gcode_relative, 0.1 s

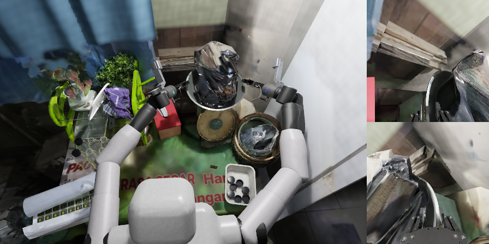R 698 -404 386, 78 38 -49, -1 -79 -61, 32. L 720 -85 383, 72 -48 -49, -10 -78 62, 31. Camera -83 -36 1239, 55 -3 -83, -8 -100 -2

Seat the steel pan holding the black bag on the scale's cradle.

T1 G91 G1 X-3.0 Y-1.9 Z4.8 A0.0 B0.0 C0.0 S32.2
T2 G91 G1 X-2.9 Y2.1 Z4.9
